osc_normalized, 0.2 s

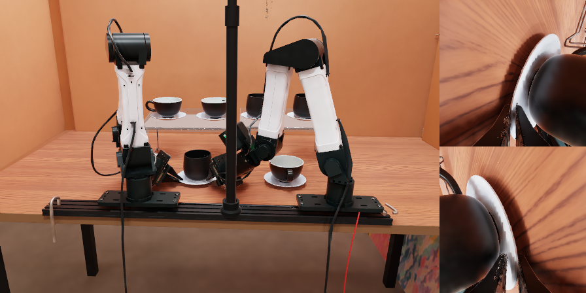R 180 80 16, 51 62 -60, -38 -46 -80, 8. L 190 182 15, 40 -70 -59, 31 -50 81, 7. Camera -806 8 443, 95 5 -31, 5 -100 0

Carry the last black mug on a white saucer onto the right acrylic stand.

[0.003, 0.005, 0.004, 0.000, 0.000, 0.000, 1.00, 0.000, -0.007, 0.015, -0.008, -0.012, -0.001, 1.00]
